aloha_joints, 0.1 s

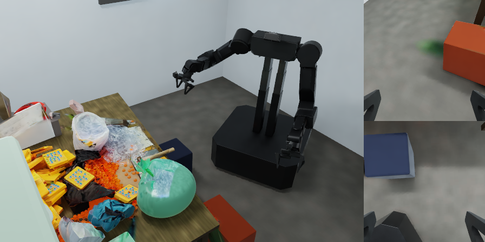R joints 30 44 -30 -121 -43 -33 82, 341 -500 209, 34 -21 -92, -51 -86 0, 100. L joints 6 -10 0 85 1 -1 -35, 609 279 78, 83 9 -55, 1 -99 -15, 99. Torso joints 200. Base. Camera 1957 401 1222, -72 -40 -56, -49 87 0
[0.107, -0.169, -0.002, 1.487, 0.016, -0.009, -0.610, 0.99, 0.517, 0.763, -0.527, -2.120, -0.754, -0.575, 1.429, 1.00, 0.200, 0.000, 0.000, 0.000]

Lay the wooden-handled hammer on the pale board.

[0.107, -0.169, -0.002, 1.487, 0.016, -0.009, -0.610, 0.99, 0.517, 0.763, -0.528, -2.120, -0.754, -0.575, 1.429, 1.00, 0.200, 0.009, -0.001, 0.016]
